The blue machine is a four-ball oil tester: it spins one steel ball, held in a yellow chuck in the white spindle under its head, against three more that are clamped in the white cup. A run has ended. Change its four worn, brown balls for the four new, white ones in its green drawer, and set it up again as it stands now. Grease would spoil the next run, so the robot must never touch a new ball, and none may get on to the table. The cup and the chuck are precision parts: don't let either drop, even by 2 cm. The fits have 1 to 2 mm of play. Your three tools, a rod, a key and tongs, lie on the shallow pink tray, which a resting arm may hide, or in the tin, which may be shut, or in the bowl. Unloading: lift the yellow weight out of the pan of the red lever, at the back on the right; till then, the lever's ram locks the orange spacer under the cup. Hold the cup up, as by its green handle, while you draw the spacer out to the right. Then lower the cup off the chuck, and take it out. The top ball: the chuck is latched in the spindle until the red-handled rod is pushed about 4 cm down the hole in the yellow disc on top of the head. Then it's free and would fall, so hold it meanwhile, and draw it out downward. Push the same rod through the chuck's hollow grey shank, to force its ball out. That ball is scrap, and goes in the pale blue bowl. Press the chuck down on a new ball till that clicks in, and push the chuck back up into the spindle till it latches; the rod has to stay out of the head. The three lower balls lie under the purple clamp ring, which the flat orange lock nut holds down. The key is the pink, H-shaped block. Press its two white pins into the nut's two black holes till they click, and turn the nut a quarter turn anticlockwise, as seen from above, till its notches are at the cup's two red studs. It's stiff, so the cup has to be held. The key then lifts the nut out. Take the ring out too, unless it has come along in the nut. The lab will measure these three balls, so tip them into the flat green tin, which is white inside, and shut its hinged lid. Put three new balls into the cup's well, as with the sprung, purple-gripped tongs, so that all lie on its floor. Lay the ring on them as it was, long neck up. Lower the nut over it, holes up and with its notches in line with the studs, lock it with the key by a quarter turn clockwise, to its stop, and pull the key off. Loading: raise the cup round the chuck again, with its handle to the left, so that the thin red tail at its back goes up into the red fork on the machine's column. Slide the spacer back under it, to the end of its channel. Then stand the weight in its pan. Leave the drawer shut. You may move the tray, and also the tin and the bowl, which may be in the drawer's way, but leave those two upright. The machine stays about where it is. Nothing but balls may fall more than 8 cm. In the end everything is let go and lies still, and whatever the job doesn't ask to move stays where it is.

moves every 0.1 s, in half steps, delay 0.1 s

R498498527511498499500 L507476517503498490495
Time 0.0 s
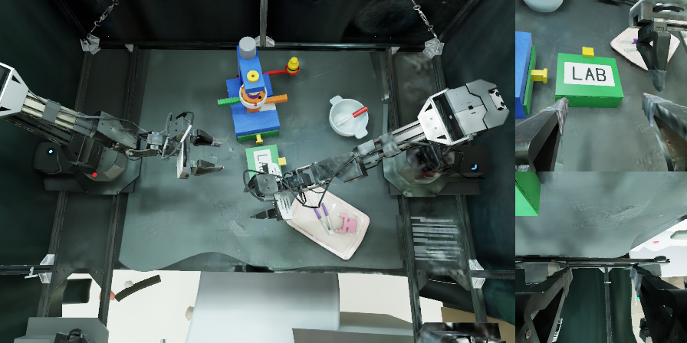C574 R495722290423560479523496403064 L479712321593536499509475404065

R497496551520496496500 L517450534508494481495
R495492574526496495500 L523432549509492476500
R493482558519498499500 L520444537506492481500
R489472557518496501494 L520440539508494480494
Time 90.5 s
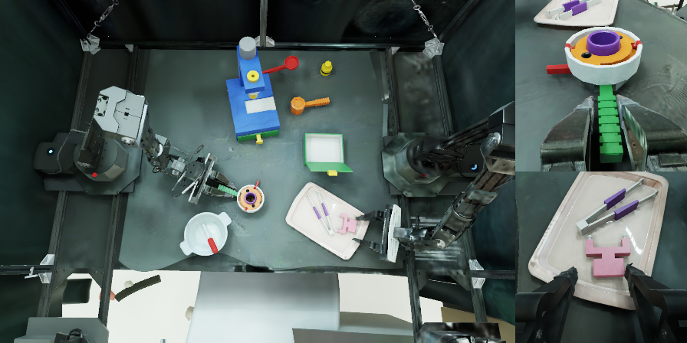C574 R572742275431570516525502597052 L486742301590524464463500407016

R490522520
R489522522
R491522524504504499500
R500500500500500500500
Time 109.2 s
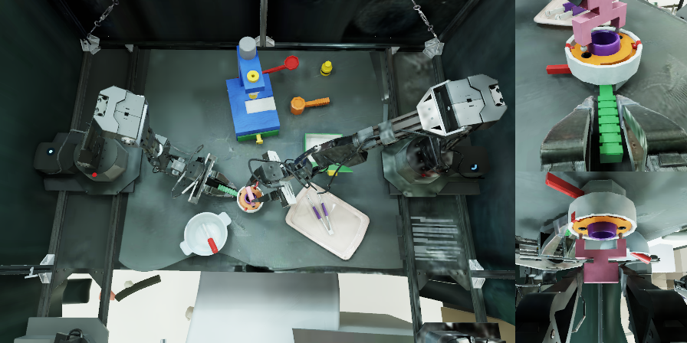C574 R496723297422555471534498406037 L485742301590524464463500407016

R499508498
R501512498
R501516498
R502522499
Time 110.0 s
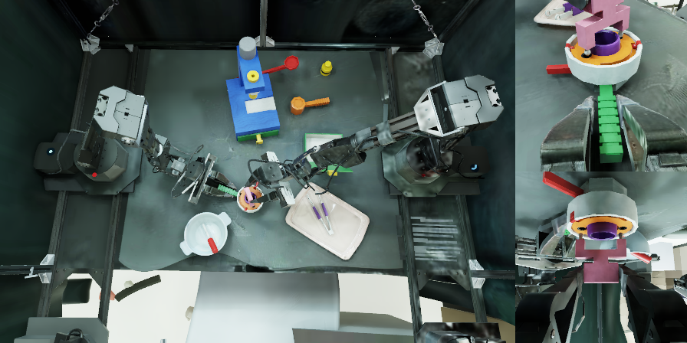C574 R495724296421553470534499406037 L485742301590524464463500407016

R506528500
R508524500
R510524501
R508522500
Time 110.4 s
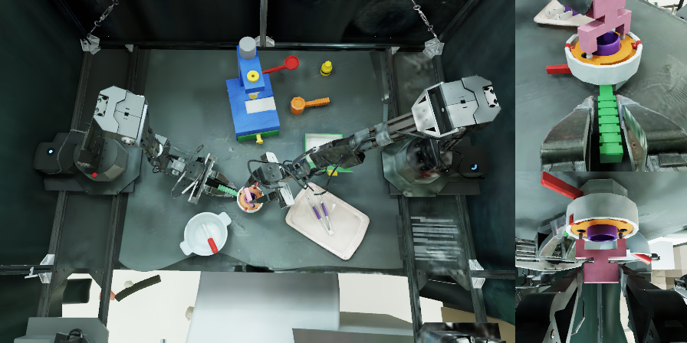C574 R495725296421553470534499406037 L485742301590524464463500407016

R508524500
R510524501
R510522501
R510524501
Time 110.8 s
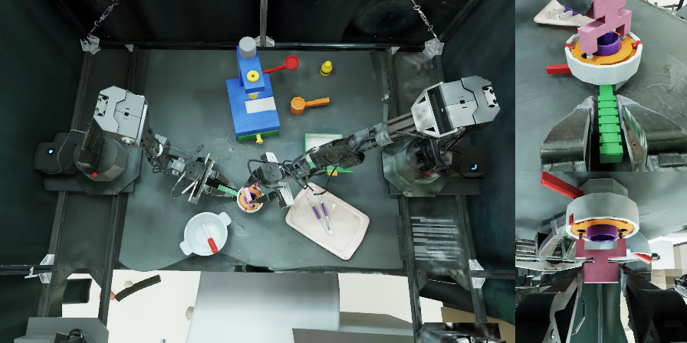C574 R495725296420553470534499406037 L485742301590524464463500407016

R508522502
R508518500
R508518500
R508518500
R510520501
R510520501
R508518500
R508518500
R508518500
R508518500
R508518500
R510520503
R508518500
R510520501
R510514501
R510510501
R508506500
R510504503
R508500502
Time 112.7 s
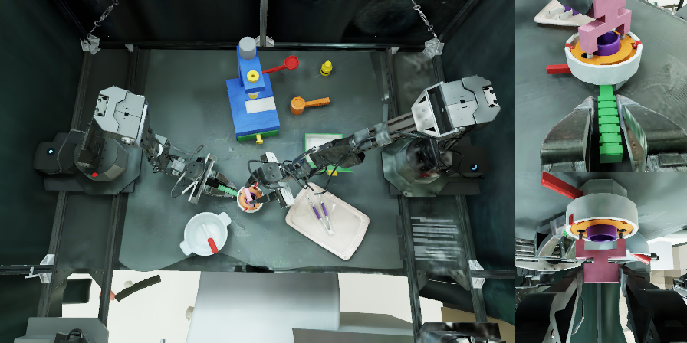C574 R495725296421553470535499406037 L485742301590524464463500407016

R508496502
R508498502
R508498502
R506494502
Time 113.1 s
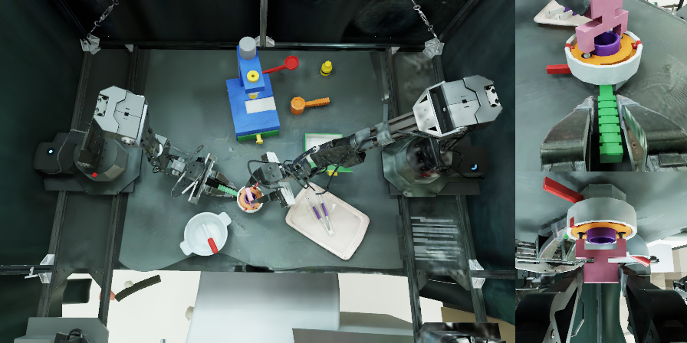C574 R496725296422555470535499406037 L485742301590524464463500407016

R506496502
R504496501
R504494501
R504496501
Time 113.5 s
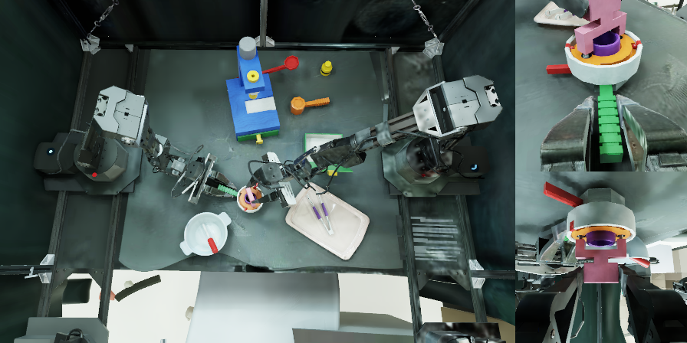C574 R496726297422555470535499406037 L485742301590524464463500407016

R502496501
R504498501
R502496499
R502496501
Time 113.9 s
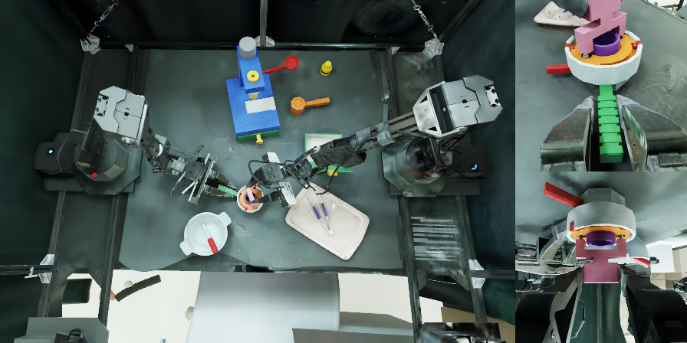C574 R496726297422555470535499406037 L485742301590524464463500407016

R504498501
R502496501
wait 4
R500496500
hold
R501500498
R498504499
R500510500
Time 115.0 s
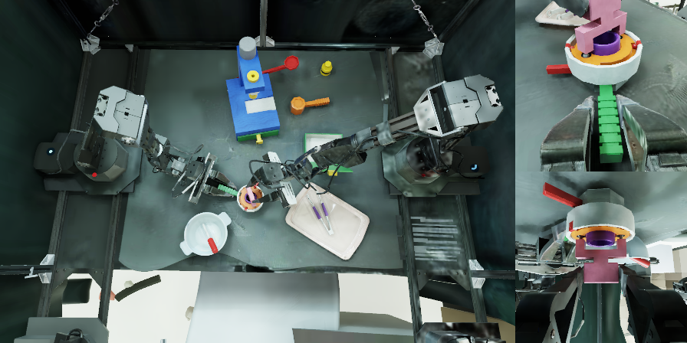C574 R497726297422555471535499406037 L486742302590524465464500407016

R498510499
R499516498
R498518499
R499516498
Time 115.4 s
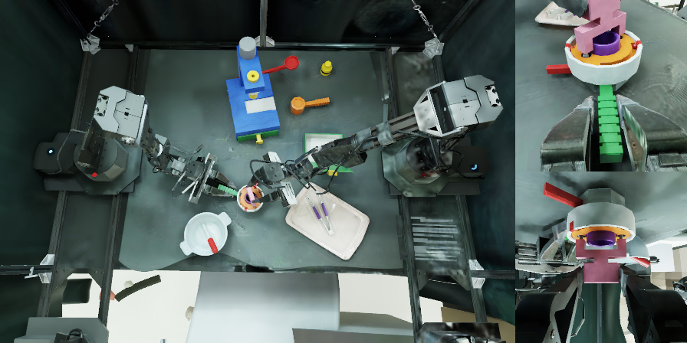C574 R497726297421554471534499406037 L486742302590524465463500407016

R498516499
R499514498
R499514498
R498514499
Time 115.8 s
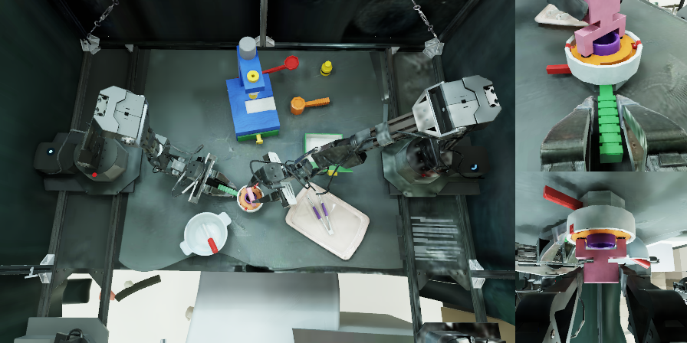C574 R497727297421554470535499406037 L486742302590524465463500407016

R500508500
R500508500
R500506500
R500508500
R501506498
R500506500
R500506500
R500506500
R500506500
R500506500
R500506500
R501506498
R500506500
R500506500
R500506500
R501506498
R501506498
R500506500
R500506500
R499504498503494497490
R496502499504490493490
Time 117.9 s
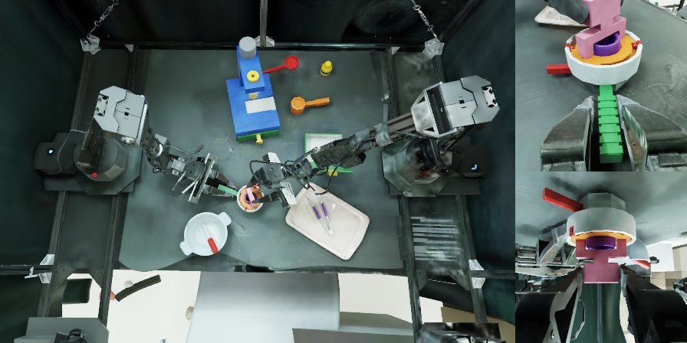C574 R496727297422554470535499406037 L486742302590524465463500407016

R498504499504480495490 L502500501502504501490
R501504498505470497490 L503502503502508501490
R501504498504462499490 L503500503501512498490
R501504498504460501490 L503498503501512498490
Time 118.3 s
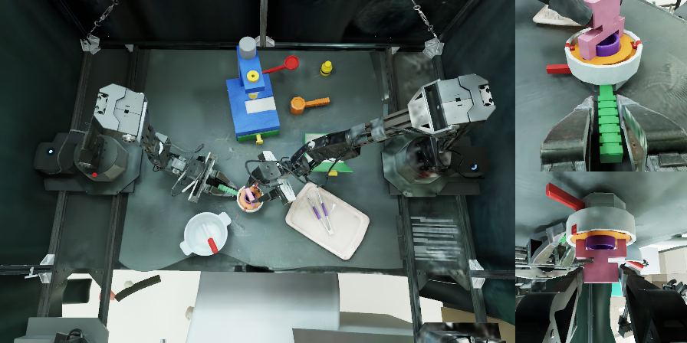C574 R496727297428556459548498412037 L485742302589524461460500408016

R502504501504458501490 L505500504501512498490
R502504499504458501490 L507500504501510498490
R502502501504460499490 L507500504502510499490
R501502502502460499490 L507500504502510501490
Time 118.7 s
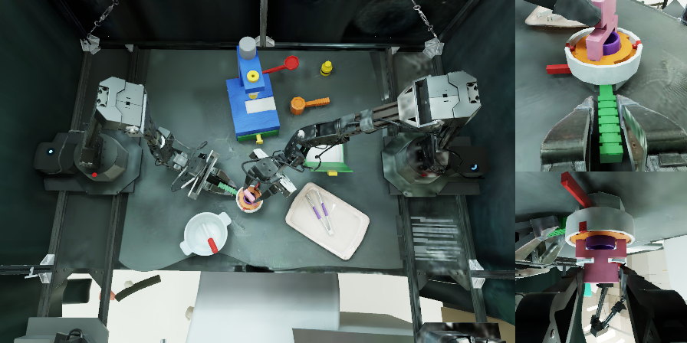C574 R496727296438556445566499425037 L485742302587524456455501411016

R503504505502460499490 L507500504500510500490
R501502504502460501490 L507500506500510500490
R501502504502462501490 L507500504501512498490
R501502502502462501490 L507500506501510498490
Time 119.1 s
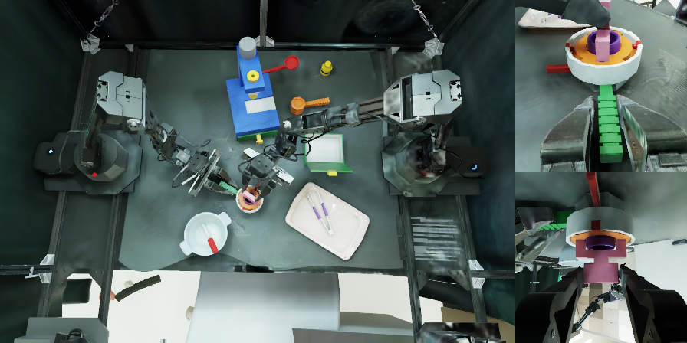C574 R496727296455556430584499446037 L486742303583524450449501414016

R501502504504462501490 L508500507501510498490
R501502504502460499490 L508500507500510500490
R503504505502460499490 L508500507501510498490
R500502506502462499490 L510500507502510499490
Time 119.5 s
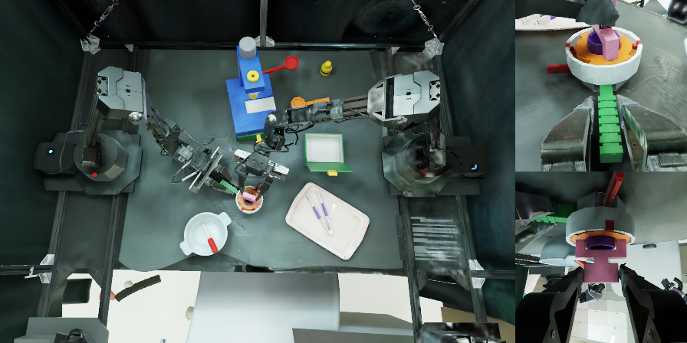C574 R496727295471556422594500465037 L486742303580524445444501417016

R500502506504462501490 L510500509502510499490
R500502506504462501490 L510500509500510500490
R502502507504466501490 L508500509500510500490
R500500506504468501490 L510500509501508498490
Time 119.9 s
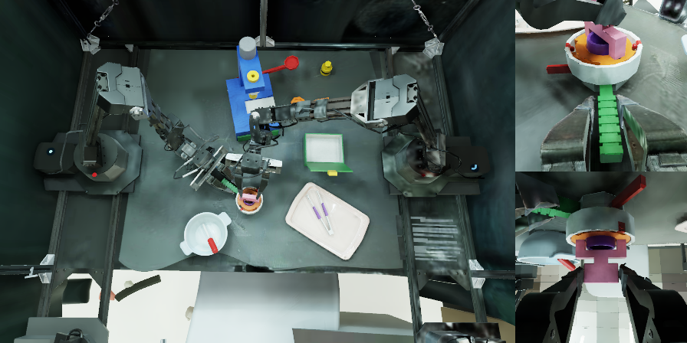C574 R496727295491555417599500489037 L487742304576525439437500422016

R500502506504472501490 L510498509
R500502506504474501490 L508498509
R500502506504476501490 L507500506
R500502506504476501490 L508500507
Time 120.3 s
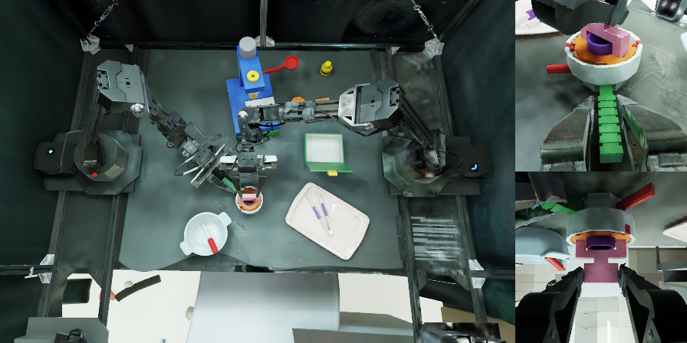C574 R496727295504555417600499505037 L487742304574524438436501423016

R500502506506484502490 L508500507
R500502506506492502490 L505500504
R500502506506502502490 L505498504
R500500506504508501490 L505500504
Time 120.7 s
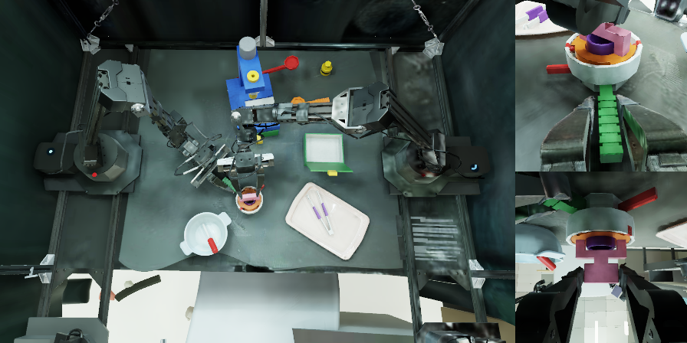C574 R497727295510555417599499511037 L487742304574524437435501424016

R499498504503508503490 L505500506
R498498506503504503490 L505500504
R498498506 L503500503
R498498506 L503498503
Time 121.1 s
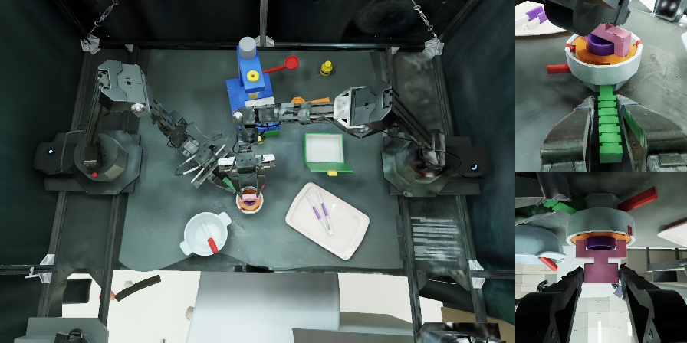C574 R497727295508555417600499509037 L487742304574524437435501424016

R498500506 L503500503
R500500506 L503500505
R500500508 L503500503
R498498506
R498498506
R498498506
R498500506
R498496508
R500498506
R498498506
R499498504503504503490
R499498504505506506490
R499498502505506506490
R499498502505506506490
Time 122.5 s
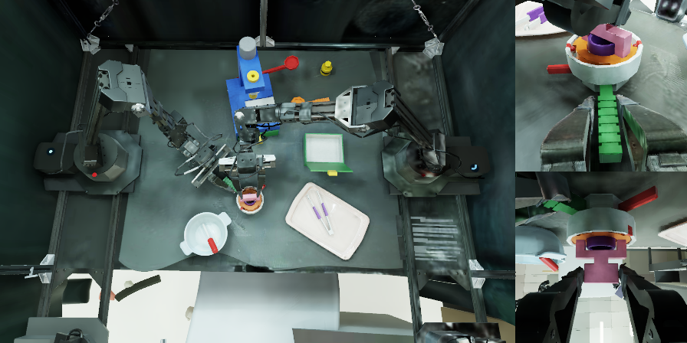C574 R497727295505556417600499506037 L488742304574524438435501424016

R499496502503504505490
R498494501
R497492503
R497490503
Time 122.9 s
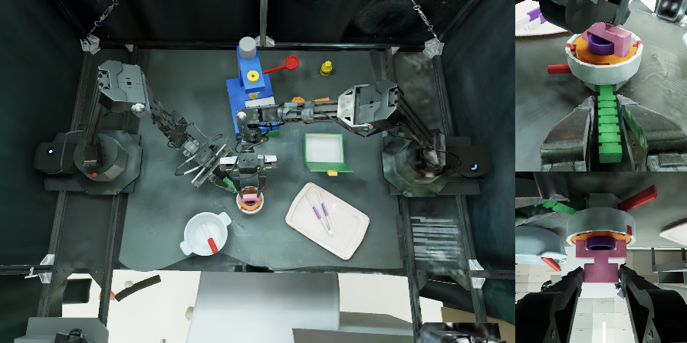C574 R497727295504556417600500505037 L488742304574524438436501424016

R499490504
R499488502
R499490502
R499490502
R499490504
R499490504
R499490502
R499490504
R498490501
R498490501
R498492501
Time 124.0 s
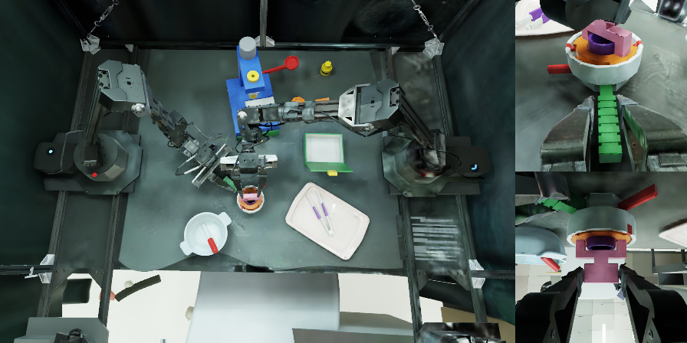C574 R497727296504557418600500505037 L488742305575524438436501423016

R499492498
R496492499 L497500497
R498492499
R498494499 L497500497
R499494498 L497500497
R498494499 L497500495
R498496499
R498494499
R498494499
R498496499
hold
hold
R498496499
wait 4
R499498502499498502490
R501498502499496504490
R501496502
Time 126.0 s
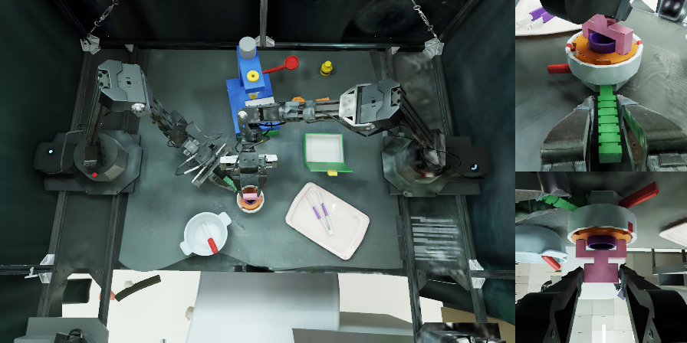C574 R497726296503557418600502505037 L488742305575524438436501423016

R501494502
R501494502
R500492500
R500494500
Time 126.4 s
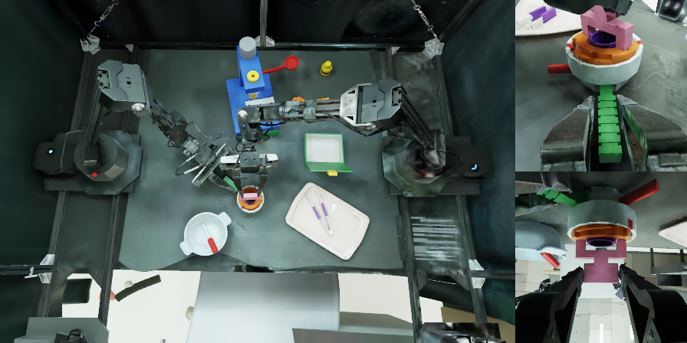C574 R497725295503557418600503506037 L488742305575524438436501423016

R499492502
R499492502
R499490502
R499496502
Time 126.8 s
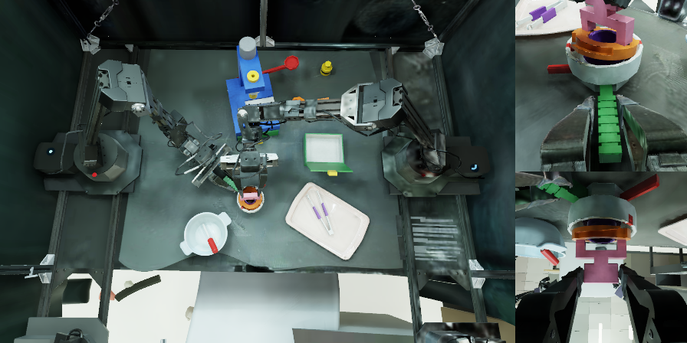C574 R497724295504557418600503506037 L488742305575524438436501423016

hold
hold
hold
hold
hold
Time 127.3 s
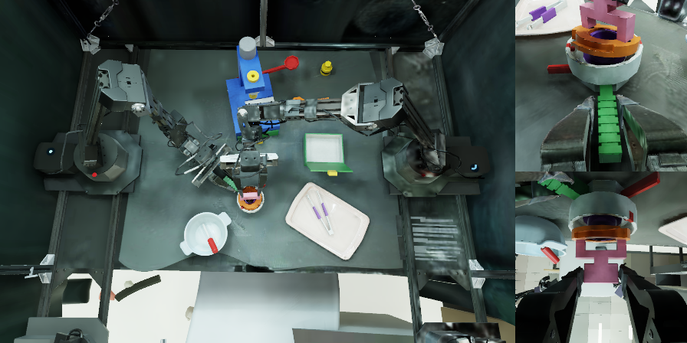C574 R497723295503557418600503507037 L488742305575524438436501423015

hold
hold
hold
R502504501
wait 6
R502500501501498498490
R502500501499500496490
R499500502500500494490
hold
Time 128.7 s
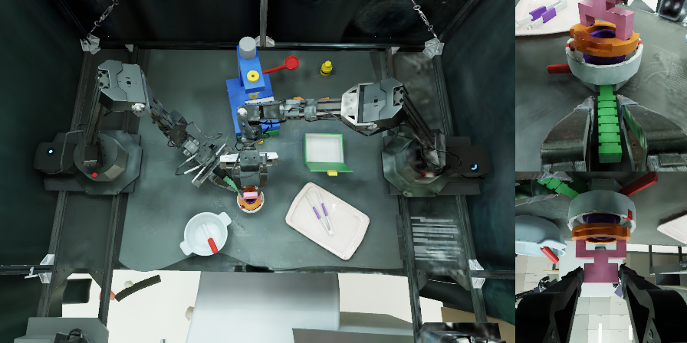C574 R497722296504557418600502507038 L488742305575524438436501423015

R499502502
R500502500
R502502501
R502500501
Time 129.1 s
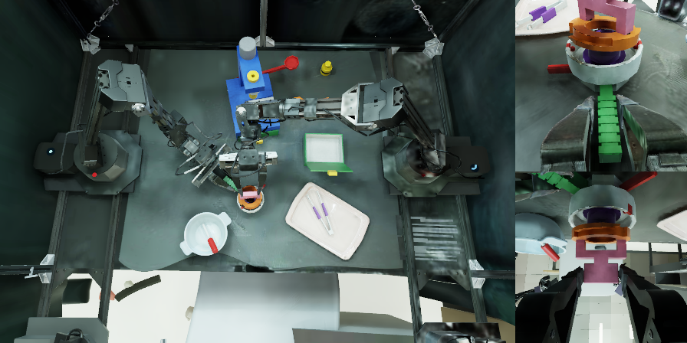C574 R497721296505557418600501507038 L488742305575524438436501423015

R500494500
R500488500
R500478500
R500470500
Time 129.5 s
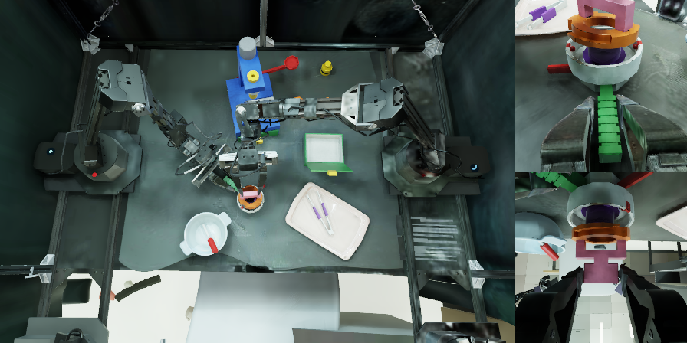C574 R497720296506557418600499507038 L488742305575524438436501423015

R500474500
R498482501
R498490501
R500492500
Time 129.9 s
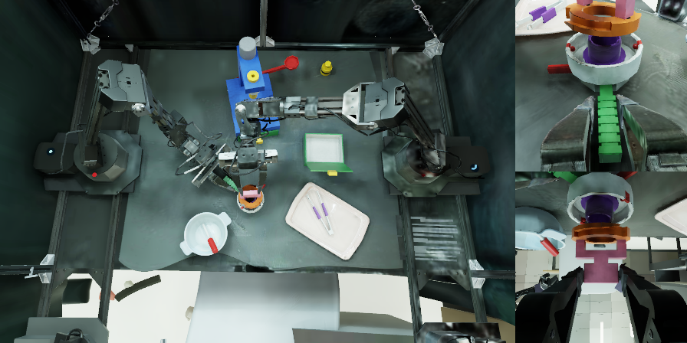C574 R497718296506557418600500507038 L488742305575524438436501423015

R500492500
R500492500
R500494500
R499496502
hold
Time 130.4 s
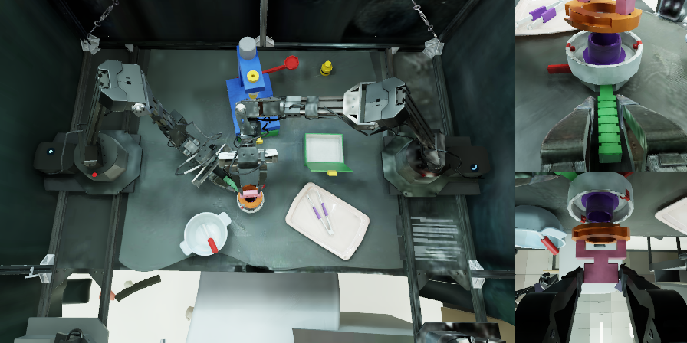C574 R497717296506557418600500507038 L488742305575524438436501423015

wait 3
R503490490500506500490
R508482480500514500490
R521498452498524499490
R528524433496534499490
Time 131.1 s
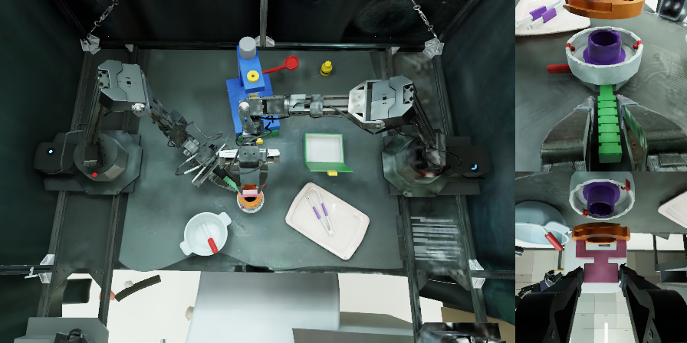C574 R497715295500557418600501500038 L488742305575524438436501423015

R524530440499524498490
R527534437499524498490
R530540434499530498490
R526534447499522498490
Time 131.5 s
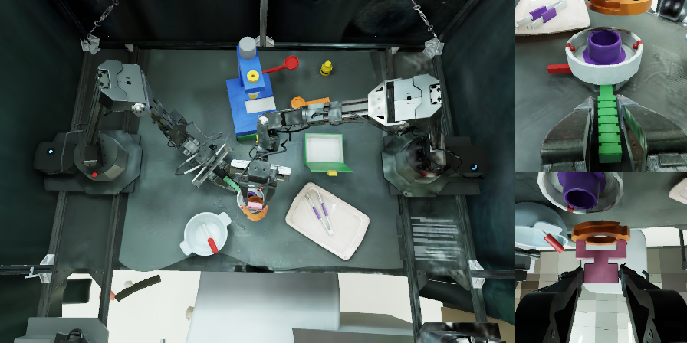C574 R501718286484556419598501481037 L488742305575524438436501423015

R528536442499524498490
R530540440499530498490
R529538446499524498490
R526540454499518498490
